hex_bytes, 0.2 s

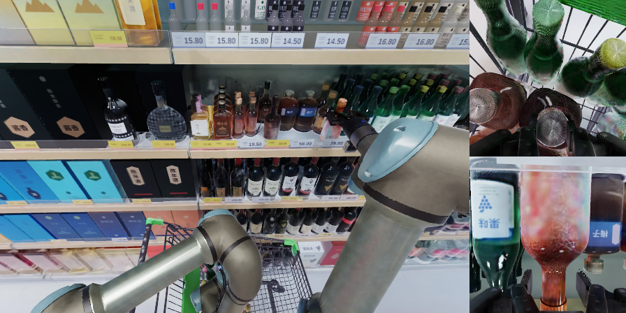R 412 397 739, -7 -1 100, -100 0 -7, 54. L -32 1271 319, -3 100 -5, -41 3 91, 32. Camera 1871, 1 66 75, 100 -1 0

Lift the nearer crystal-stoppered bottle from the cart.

7ED8017FE8007FA7F36318087F97FC800800800FEE
